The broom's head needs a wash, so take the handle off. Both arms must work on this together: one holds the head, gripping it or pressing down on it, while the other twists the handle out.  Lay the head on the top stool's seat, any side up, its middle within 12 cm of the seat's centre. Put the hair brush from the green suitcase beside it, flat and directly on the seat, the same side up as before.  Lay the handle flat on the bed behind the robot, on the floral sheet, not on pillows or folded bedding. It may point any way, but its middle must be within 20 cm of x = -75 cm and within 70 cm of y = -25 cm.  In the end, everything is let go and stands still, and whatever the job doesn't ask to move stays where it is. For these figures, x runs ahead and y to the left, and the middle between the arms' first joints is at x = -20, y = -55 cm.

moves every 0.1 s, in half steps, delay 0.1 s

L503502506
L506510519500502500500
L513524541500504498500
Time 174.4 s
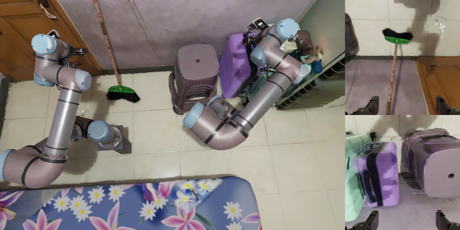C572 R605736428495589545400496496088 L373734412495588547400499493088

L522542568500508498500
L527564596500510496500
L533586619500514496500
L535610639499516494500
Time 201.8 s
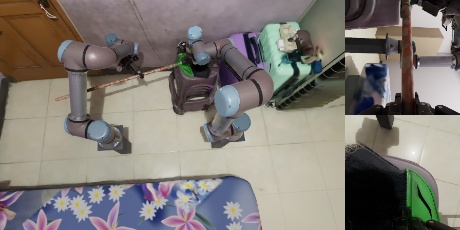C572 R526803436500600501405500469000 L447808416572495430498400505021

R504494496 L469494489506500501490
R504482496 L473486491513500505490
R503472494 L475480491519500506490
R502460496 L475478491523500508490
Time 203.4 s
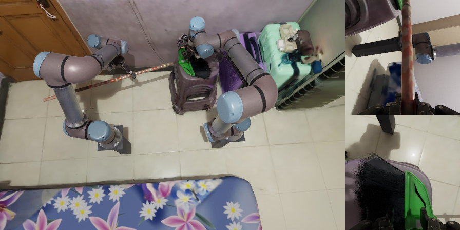C572 R528785435500600500405500469044 L437796410570527434509405471021

R506476499 L497484492512500503490
R504486500 L498492496506500501490
R504492500 L498496498
R504496500
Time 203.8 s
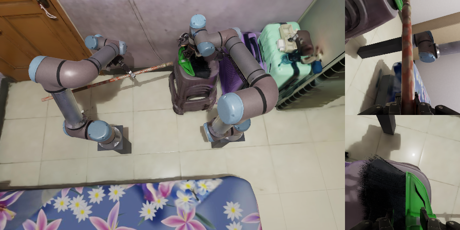C572 R529783435500600500405500469044 L437794409570531435510407466021

R502498500
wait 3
L494500505502498500490
L473502513504492502490
L443504526508484501490
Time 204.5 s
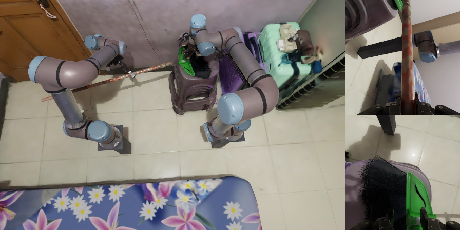C572 R529782435500600500405500469044 L436794410570532436510407465021

L400508541512474503490
L357512552517464504490
L311514559521454506490
L271516555525444509490
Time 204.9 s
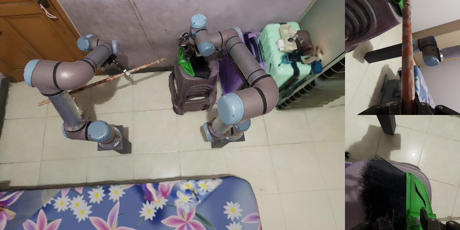C572 R529782435500600500405500469044 L424795415576536446515409462021

L231518545528436513490
L284514530521450512490
L262514512522444514490
L239516490522440518490
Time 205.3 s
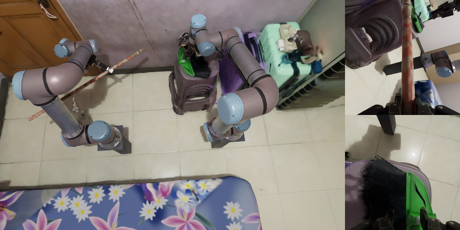C572 R529782435500600500405500469044 L395797420585544470529414458021

L289512485518450514490
L261514464518444518490
L240514438519438522490
L291510442514450519490
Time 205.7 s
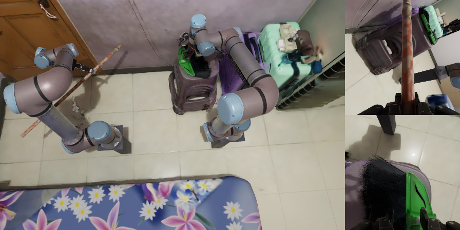C572 R529782435500600500405500469044 L367798418586551493544420459021

L270512416515442523490
L261510389515438525490
L309508406510450521490
L300508381511446523490
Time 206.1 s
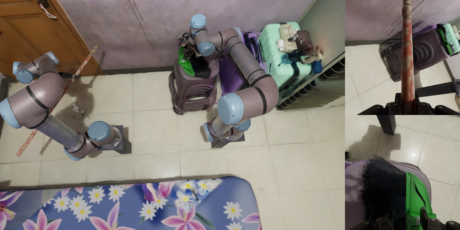C572 R529782435500600500405500469044 L339799408579558517561427467021

L302508363509444525490
L302506341507442525490
L347504370504454522490
L363504366502456520490
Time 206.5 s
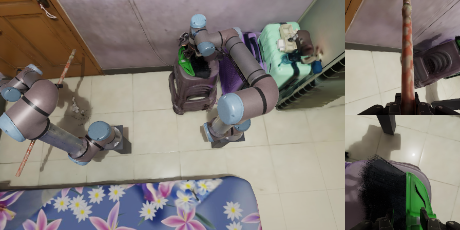C572 R529782435500600500405500469044 L314800390566565537574436482021

L384504374502462518490
L401502384500466516490
L423502406499472512490
L449502435499480508490
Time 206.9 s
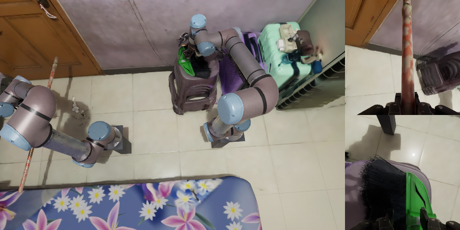C572 R529782435500600500405500469044 L302801378556569546580441492021

L470500461500488504490
L484500480500494502490
L493500491
L498500496
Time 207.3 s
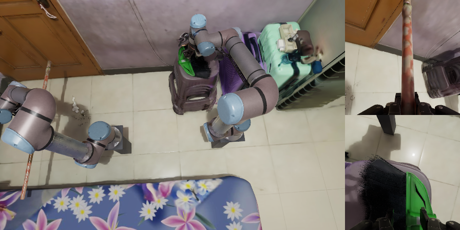C572 R529782435500600500405500469044 L299801373553570548581442496021

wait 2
L493502493500498502490
L479506472500492504490
L457512438499484508490
L434520395499472512490
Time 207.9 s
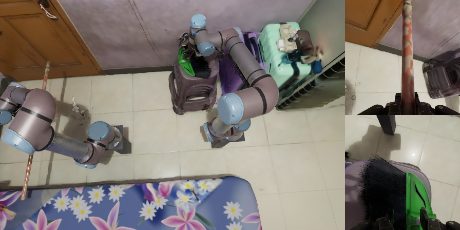C572 R529782435500600500405500469044 L297801371551571549582443497021

L413526345498460518490
L399534294494448523490
L393540242493438527490
L418532288492448521490
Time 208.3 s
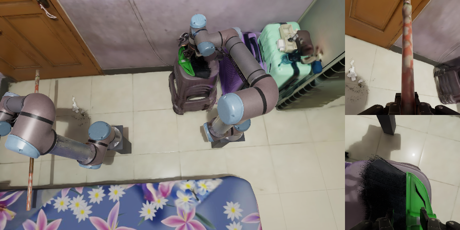C572 R529782435500600500405500469044 L286804352536575556586450512021

L429534252490442523490
L445536216487434526490
L462530267490448519490
L480532223486438522490
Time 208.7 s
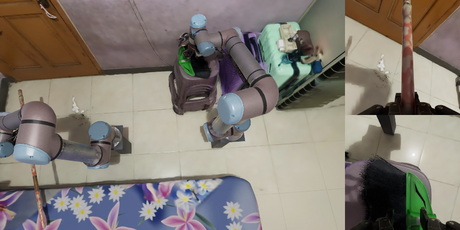C572 R529782435500600500405500469044 L277808317511580559584461538021

L492524294490454515490
L512526245484444518490
L540526202480434520490
L539522252484444516490
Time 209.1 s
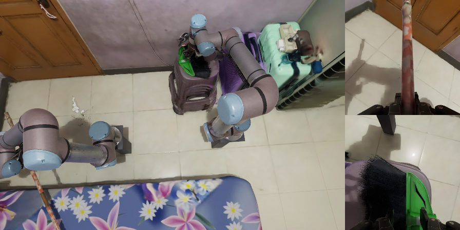C572 R529782435500600500405500469044 L277811292494583555577469556021

L570522217480436518490
L560516292485452512490
L591518261481444514490
L622516239477438513490
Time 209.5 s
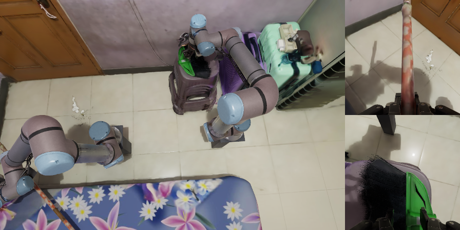C572 R529782435500600500405500469044 L283813261476586545563479575021

L608514287481448510490
L635512276479444510490
L653512282479442508490
L626508331483454508490
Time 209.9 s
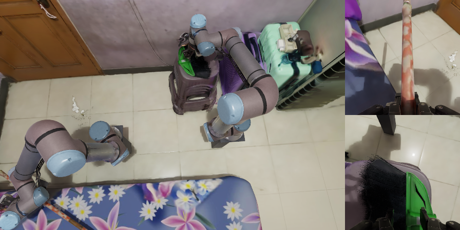C572 R529782435500600500405500469044 L298814233462588530545489589021

L639508336483454506490
L637506354485458506490
L631506371486462504490
L608504400488468503490
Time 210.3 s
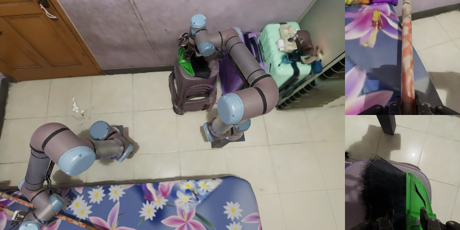C572 R529782435500600500405500469044 L314814214456588516527496596021

L573504434492478501490
L544504463496488500490
L522504481498494500490
L511504491
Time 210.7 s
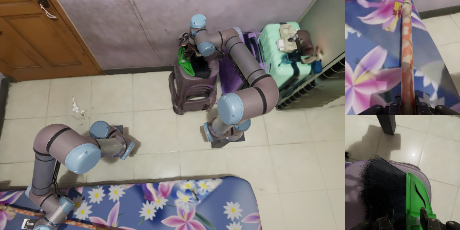C572 R529782435500600500405500469044 L323815206454588509519500598021

L506504495
L502504498
hold
hold
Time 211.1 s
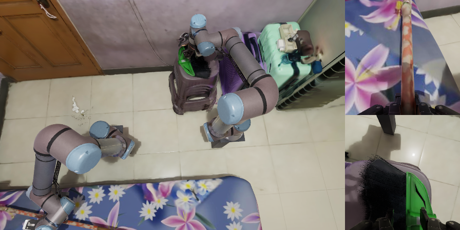C572 R529782435500600500405500469044 L323815205454588509518500598021

hold
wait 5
L500510500
L500522500
L500534500
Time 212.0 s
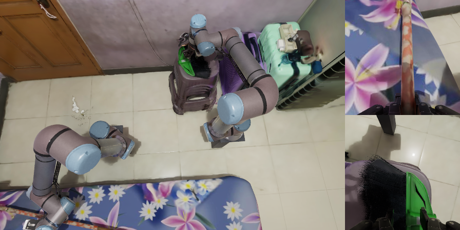C572 R529782435500600500405500469044 L323816205454588509518500598021

L502544502
L500548502
L500542502
L500544502
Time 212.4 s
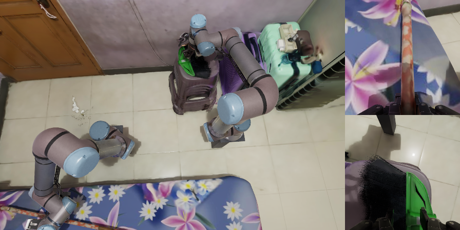C572 R529782435500600500405500469044 L323821205454588509518500598021

L502544502
L502542502
L500540502
L500538502
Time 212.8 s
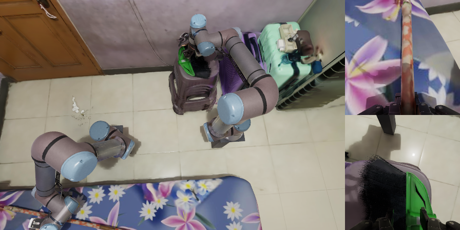C572 R529782435500600500405500469044 L323825205454588509518500598021

L500532502
L500528502
L500524502
L500522502
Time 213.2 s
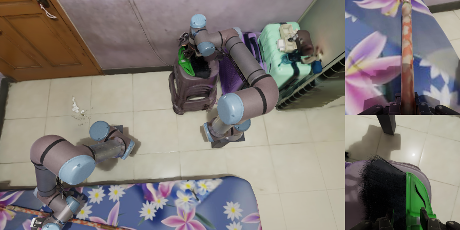C572 R529782435500600500405500469044 L323829205454588509518500598021

L502518502500500500523
L502512500500500500523
L502508500500500500523
L502504500500500500523
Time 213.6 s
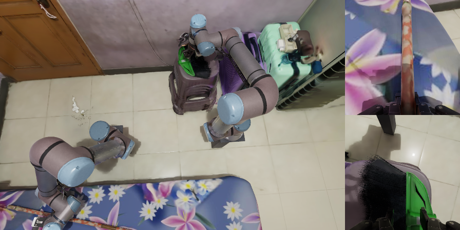C572 R529782435500600500405500469044 L323831205454588509518500598030

L502502502500500500514
L500502502
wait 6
L500488500
L502476500
L502464500
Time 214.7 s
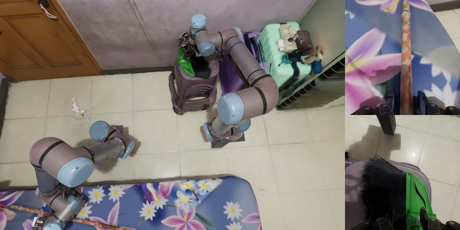C572 R529782435500600500405500469044 L323831206454588509518500598044

L500454498
L500448498
L500446496
L500450498
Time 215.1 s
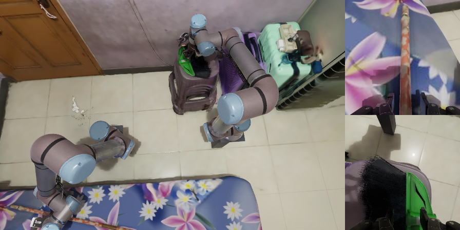C572 R529782435500600500405500469044 L323826206454588509518500598044

L500450498
L500450498
L500448498
L500446498
